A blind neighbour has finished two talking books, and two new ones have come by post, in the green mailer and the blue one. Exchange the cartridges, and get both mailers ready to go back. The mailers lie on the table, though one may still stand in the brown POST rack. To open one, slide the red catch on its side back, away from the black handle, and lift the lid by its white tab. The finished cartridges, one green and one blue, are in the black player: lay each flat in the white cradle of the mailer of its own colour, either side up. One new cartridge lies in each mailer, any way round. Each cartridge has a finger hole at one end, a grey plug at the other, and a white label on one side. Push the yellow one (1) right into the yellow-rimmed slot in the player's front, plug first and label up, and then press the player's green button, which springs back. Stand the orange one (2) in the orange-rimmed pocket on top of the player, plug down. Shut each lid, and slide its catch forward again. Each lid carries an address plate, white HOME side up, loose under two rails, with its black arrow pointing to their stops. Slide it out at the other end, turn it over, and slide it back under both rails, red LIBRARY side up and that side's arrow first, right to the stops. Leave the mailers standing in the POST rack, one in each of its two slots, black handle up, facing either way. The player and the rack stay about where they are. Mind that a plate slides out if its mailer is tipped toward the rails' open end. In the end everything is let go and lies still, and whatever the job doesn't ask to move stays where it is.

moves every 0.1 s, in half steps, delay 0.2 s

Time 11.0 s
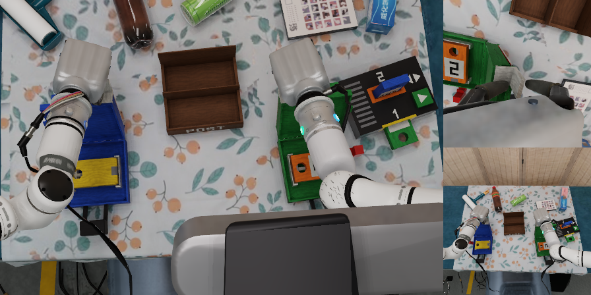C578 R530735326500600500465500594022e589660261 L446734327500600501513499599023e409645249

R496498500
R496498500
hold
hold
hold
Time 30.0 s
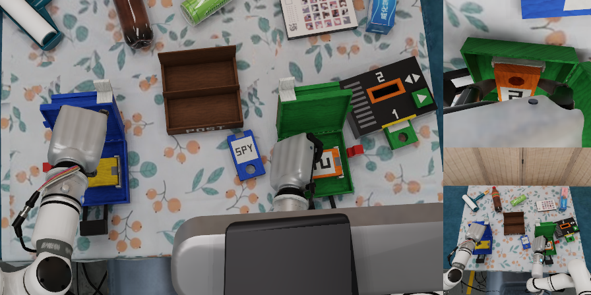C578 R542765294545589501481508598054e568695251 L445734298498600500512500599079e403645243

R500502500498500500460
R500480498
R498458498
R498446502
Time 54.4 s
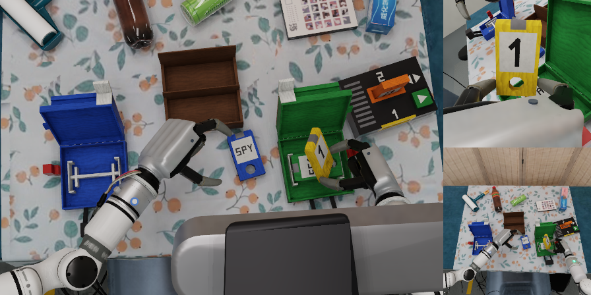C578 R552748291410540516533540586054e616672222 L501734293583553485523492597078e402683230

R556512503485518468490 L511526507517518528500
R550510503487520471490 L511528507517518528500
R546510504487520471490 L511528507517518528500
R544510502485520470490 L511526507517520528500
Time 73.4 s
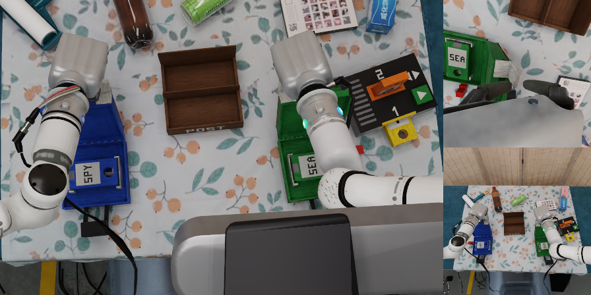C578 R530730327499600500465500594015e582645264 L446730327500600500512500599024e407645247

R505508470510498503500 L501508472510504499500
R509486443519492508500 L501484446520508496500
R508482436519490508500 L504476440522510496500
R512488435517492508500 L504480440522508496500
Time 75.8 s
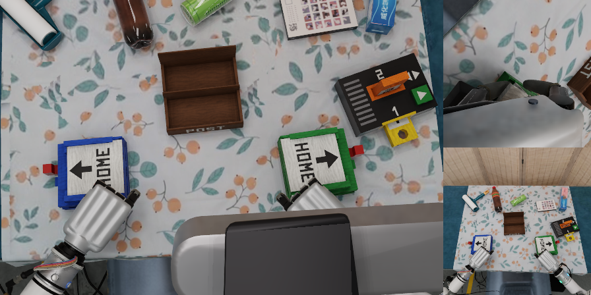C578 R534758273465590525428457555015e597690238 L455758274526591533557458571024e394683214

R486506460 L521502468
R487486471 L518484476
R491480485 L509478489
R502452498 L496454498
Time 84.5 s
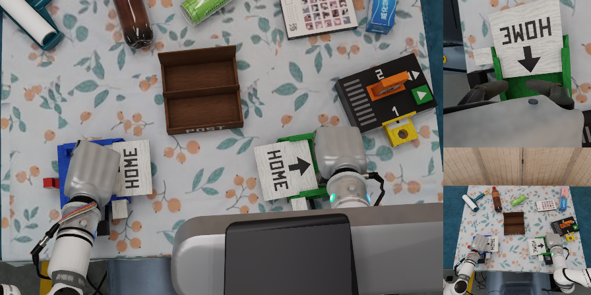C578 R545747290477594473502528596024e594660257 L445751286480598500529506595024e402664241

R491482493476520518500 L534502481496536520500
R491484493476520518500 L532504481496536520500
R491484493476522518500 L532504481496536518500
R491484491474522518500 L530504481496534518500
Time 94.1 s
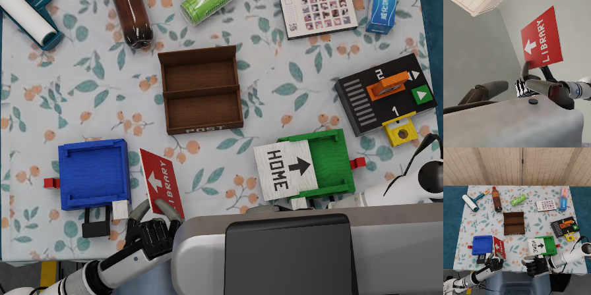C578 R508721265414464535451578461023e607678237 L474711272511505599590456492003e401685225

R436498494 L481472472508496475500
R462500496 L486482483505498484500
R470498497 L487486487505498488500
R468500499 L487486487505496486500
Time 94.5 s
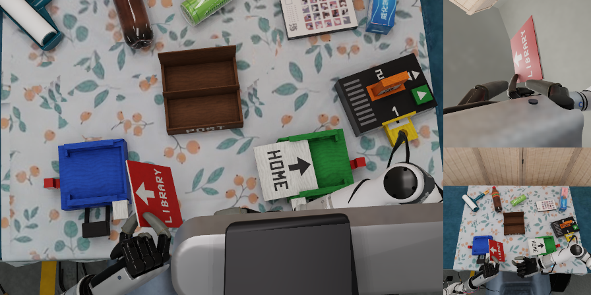C578 R496721264414464535451578461023e602681241 L470706267509498600582443491003e403692220

R466498499 L489484487505498486500e503516472
R474500500 L491486489505498490500e499512472
R480500498 L489490491505496492500
R482500498 L493492491503498494500
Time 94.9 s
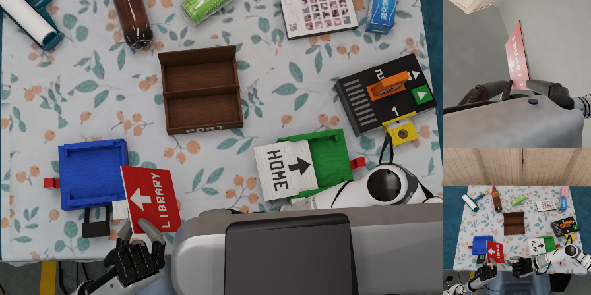C578 R489721264414464535451578461023e599682243 L468703264507493600577436490003e405695217

R484500500 L493490491503500494500
R484500500 L491490493503500492500
R484500500 L491492493503498492500e500510476
R488500499 L493492493503498494500e498508474
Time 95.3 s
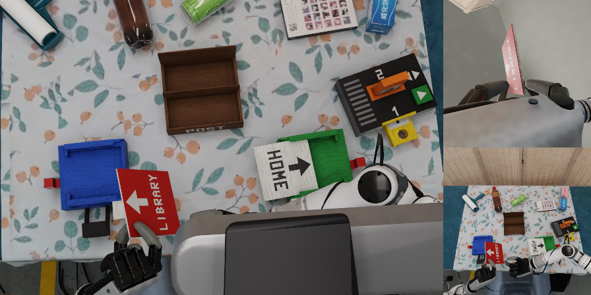C578 R487721264414464535451578461023e598683244 L468702263507492599575434489003e405696215

R494500499 L494496495
L496498498
hold
hold
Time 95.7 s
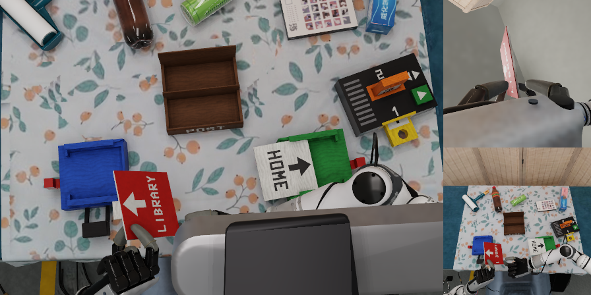C578 R485721263414463535451578461023e597683245 L467702262506491599573432489003e405698212

hold
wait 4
R487490509
R474478518
R468472521500498500500
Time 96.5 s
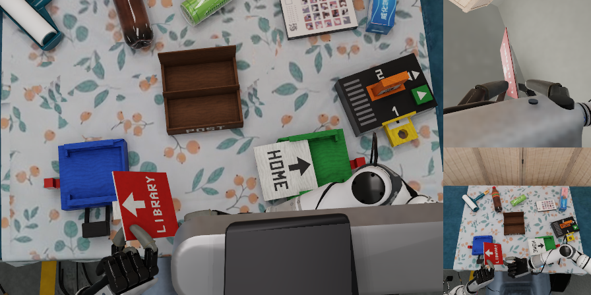C578 R484721264414464535452578461023e596683246 L466701262506491599572432489003e405698212

R468472521
R483482512500498500479 Le497502488
R496492504500498500479 Le497502488
hold
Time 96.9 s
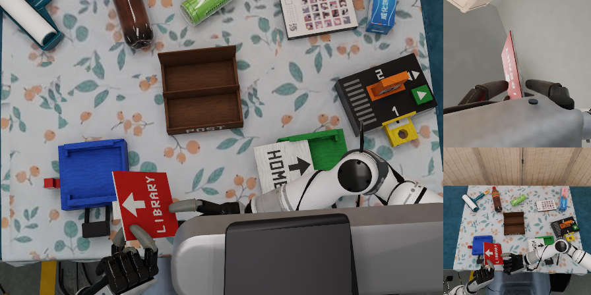C578 R478716267413464534452579461014e592681251 L466701262506491599572432489003e405698212

hold
hold
L500500502500500500527
L500500502500500500527
L500500500500500500516
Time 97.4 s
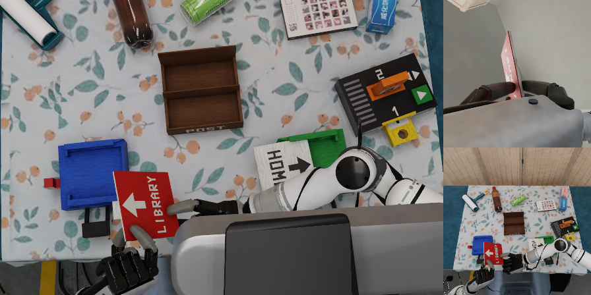C578 R478716268413464534452579461004e591681251 L466701262506490599572432489006e405698210

L502502498500500500505
hold
hold
hold
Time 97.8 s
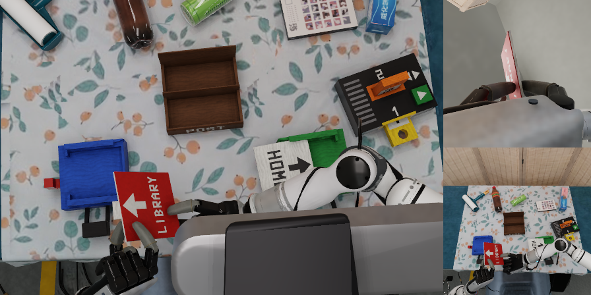C578 R478715267413464533453579460004e591680251 L466701262506490599572432489020e405698210

L505498470
L508496440
L509498445
R499514508503500492500 L487516487482496494540
R497526514505502484500 L468534517471488487540e496502455
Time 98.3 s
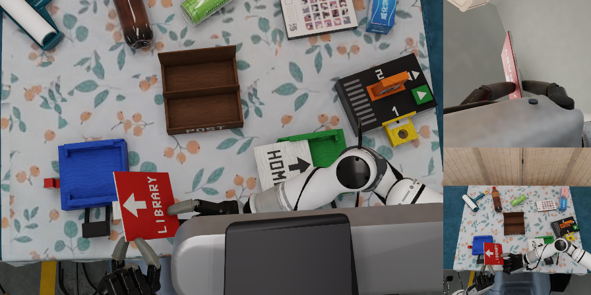C578 R478715267413464533453579460004e591680252 L467701255505490599572432489020e405698206

R496530518508502481500 L460542524467484487532e501504452
R497528514510500481500 L459540526469482487518
R497528514510500481500 L459538526467482485509
R497530514508498481500 L460540524467482485500
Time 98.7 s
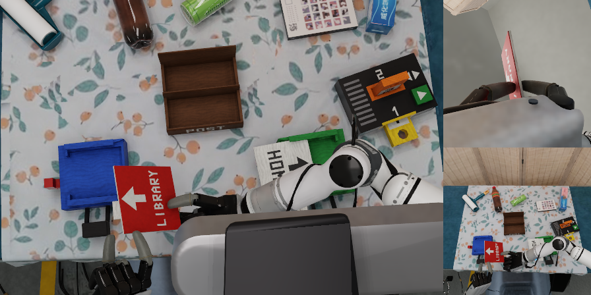C578 R478720271410473534461584464004e589677255 L462707258498509600566426508065e404699199

R496530516508498483500 L462542524467484487500
R496530518508500481500 L462542524467484487500
R496530516508502481500 L460542524465484485500
R496530516510500481500 L460542524465484485500
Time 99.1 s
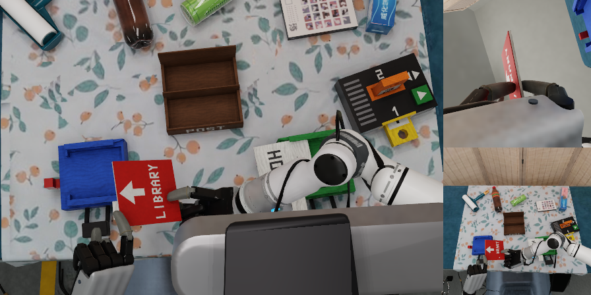C578 R477727275407485534474591469004e585671260 L453716264488536593554424536068e402697194

R498532516510500481500 L462542524467484487500
R496530518510500481500 L462542524467484485500
R496530518508500481500 L460540524467484485500
R496530518508500481500 L460540524467484487500
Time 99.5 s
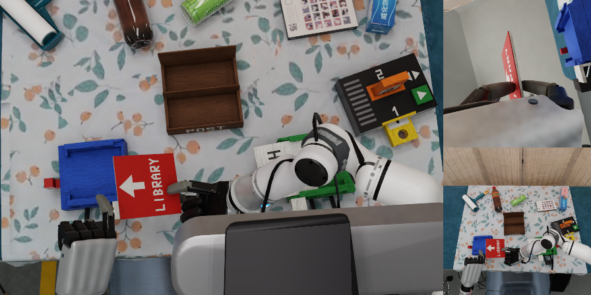C578 R477733278406495535485595474004e579667263 L446724268484556581542430557068e400694191

R496530516508498481500 L460540524467484485500
R497530514508498481500 L459540526467484485500
R499532514508500481500 L461538526467486485500
R497532514508500481500 L463538527467486485500
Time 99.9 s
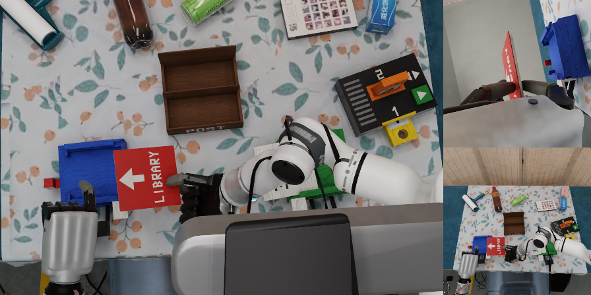C578 R476739283407507536499598480004e571663267 L436734274483578561525444579068e396689192

R497532514508500479500 L461538526467484485500
R497532514508500479500 L461538526467484485500
R497532514508498481500 L463538527467486485500
R498532516506498480500 L463538527467486487500
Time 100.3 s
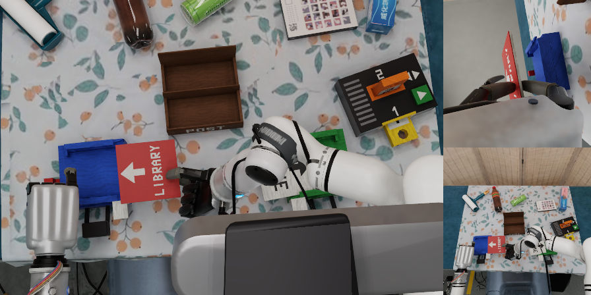C578 R475745287409518538513598485004e562661268 L428742279487591538510463592068e392684196

R499520508503500488500 L478520518483492492500e493484515
R500522504503500490500 L482516516485492493500
R500528504503500490500 L477526514479490490500
R500526504503500490500 L476522518481492490500
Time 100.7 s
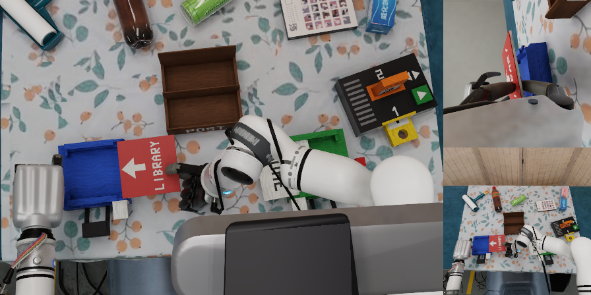C578 R475750289411525539522597488004e554662268 L422749283492597521500479598068e389679201

R500516502503500494500 L489510511490496495500
R500512500 L489508509492496497500
R502514500 L487512509488496497500
R500514500 L485512509490496497500
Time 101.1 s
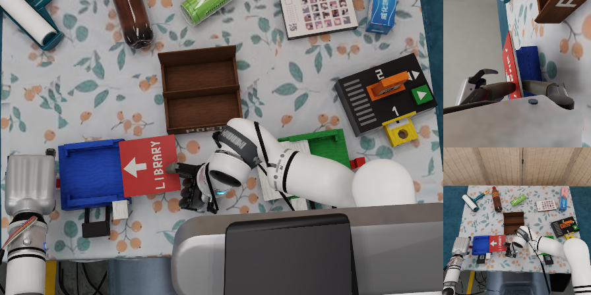C578 R475753290413528540526596489004e550663268 L419752285496599512495488599068e388676205

R502512498 L489510507492496497500
R502510498 L491510507492496497500
R502512500 L491508509492496497500
R500512500 L489508507492496497500
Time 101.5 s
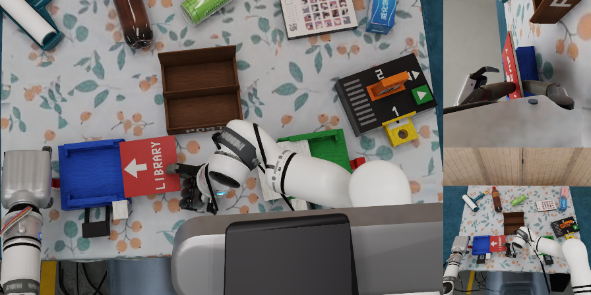C578 R475755290413528540526596489004e550664267 L417754287498600505491495600068e388674208

R502510500 L491506505494498497500
R502506498 L496502504
R502504498
hold
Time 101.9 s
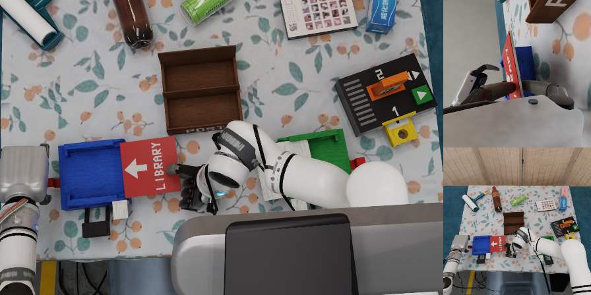C578 R475757290413528539526596489004e550665267 L416756288500600500489500599068e388672211

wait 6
R498504504496502502500 L502518500
R493508507492504503500 L506536499
R495510506494506501500 L513546495
R498510502 L513546493
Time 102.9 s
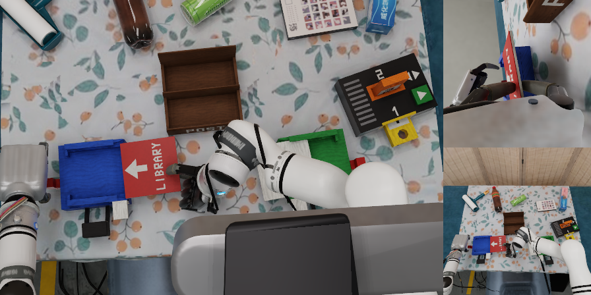C578 R475758290412528539526596488004e549666267 L415757289500600501489499599068e388673211

R486506499 L509528495
R476500500 L504512496
R470498495
R472498495 L502502496
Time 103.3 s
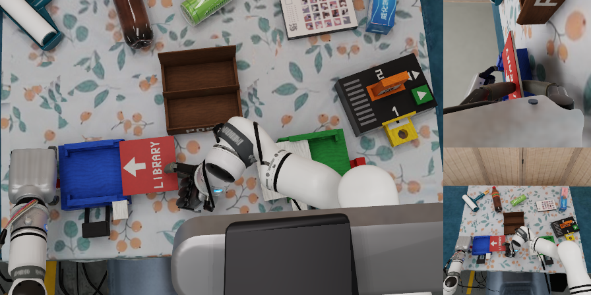C578 R472759291413529541525596485004e546668266 L417764288500600500489500599068e390679211

R470498495498498502500 L504502496
R472498497 L502502496
R476500498
R486500497
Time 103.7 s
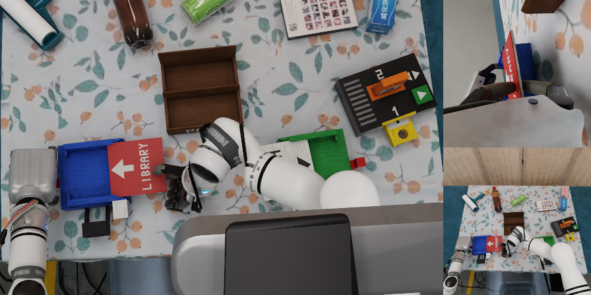C578 R467759290413529540525596485004e541669264 L417764288500600500489500599068e390679211

R488498497
R486498499500500502500
R484498496
R484498498
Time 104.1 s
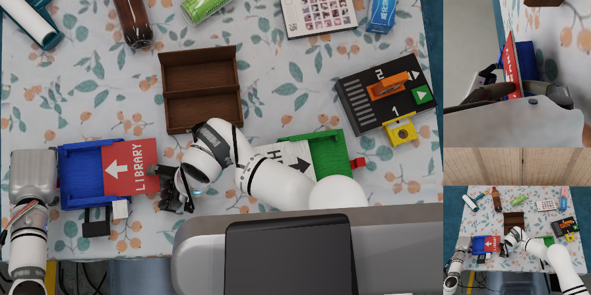C578 R464759290413528540524596485004e538670263 L417764288500600500489500599068e390679211

R482498498
R488498499
R494498497
hold
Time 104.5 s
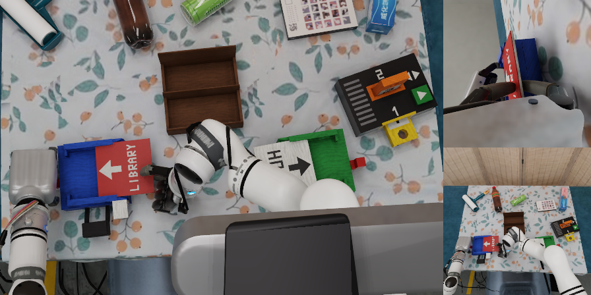C578 R462759290412528540524596485004e536670262 L417764288500600500489500599068e390679211

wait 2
R498498500500500502525
R498498500500500502525
R500498502500502500513
R502500502500502500505
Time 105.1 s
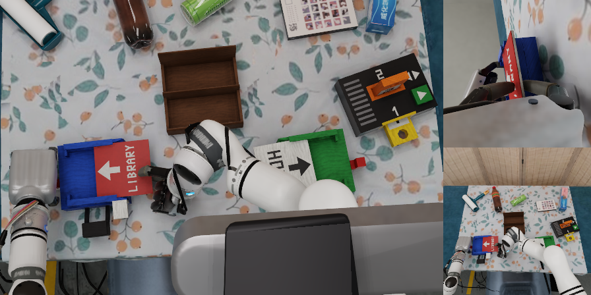C578 R461759289412527539523596485012e536671262 L417764288500600500489500599068e390679211

hold
hold
hold
R522500504
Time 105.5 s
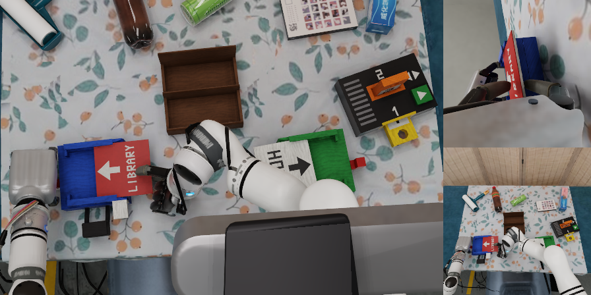C578 R461759289413527540523596485018e537670262 L417764288500600500489500599069e390679211

R544500506
R537502508
R518500504
R507490511508498503500
R508482523516498504500
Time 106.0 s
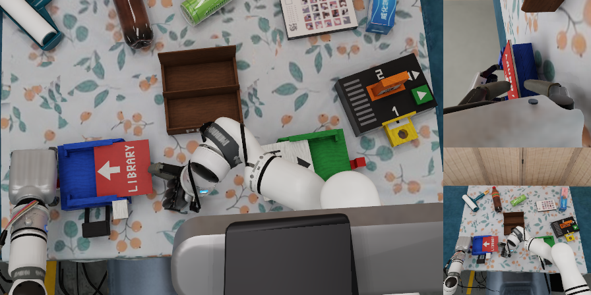C578 R467759290413527540523596485018e542670264 L417764288500600500489500599069e390679211

R485486515510498503500
R462494500
R448498493
R451500489
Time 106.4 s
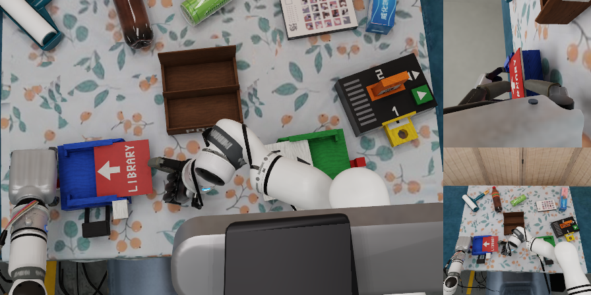C578 R464756293411523541521597492018e542669264 L417764288500600500489500599069e390678211

R459500492 L498482500
R469500493 L496468500
R476500494 L492464503
R486502495 L491478505
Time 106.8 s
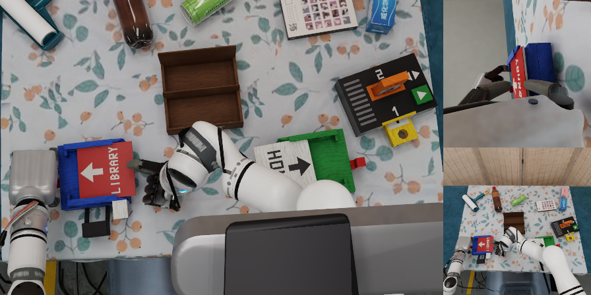C578 R457756292411523540521597491018e534670262 L417763287501600500490500599069e390677211

R492502495 L496482504
R494500497 L496480502
R492500497 L496480504
R492500497 L493482505
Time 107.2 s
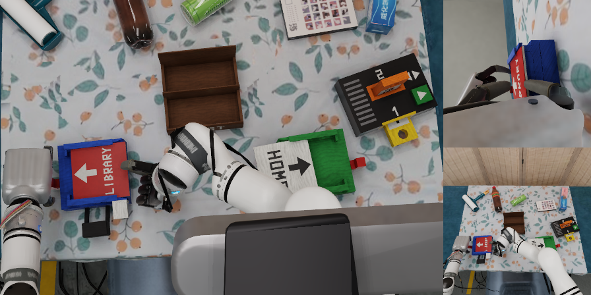C578 R454756292411523541521597491018e531670260 L417758287501600500490500599069e388674211

R492502495 L496482504
R492502495 L496482504
R494500495 L496482504
R496500496 L496488504
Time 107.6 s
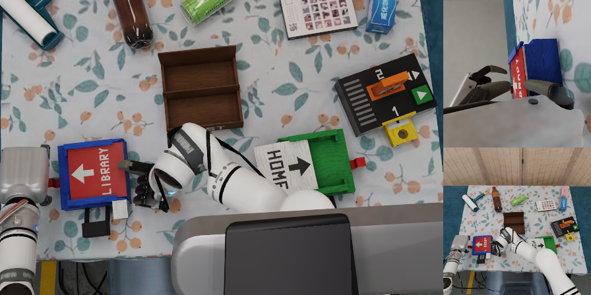C578 R453756292412523541521597491018e529670259 L416755287501600500490500599069e387671211

R496500496 L496494504
R496500498 L496498504
R496500498 L498498504
L498498504
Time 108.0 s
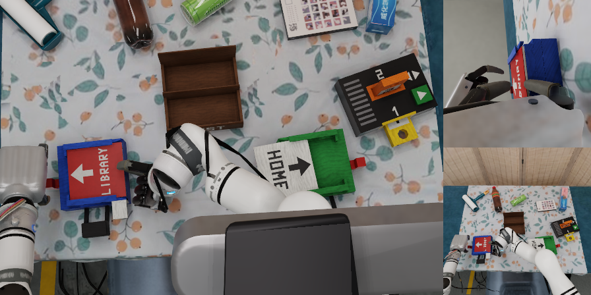C578 R452756292412523541521597491018e528670259 L416753287501600500490500599069e387670211

L498498504
hold
hold
hold
